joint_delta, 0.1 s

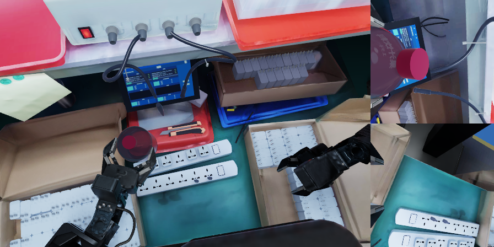R joints -25 -94 51 -146 -17 22 55, 220 -227 268, -14 39 -91, 94 34 0, 55. L joints 37 43 -12 -139 23 8 16, 361 155 290, 92 -36 -17, -37 -93 -6, 90. Camera 167 51 918, 35 -5 -94, -14 -99 0

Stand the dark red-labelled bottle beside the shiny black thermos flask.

R500500500500500500500501 L464415508540475503556459
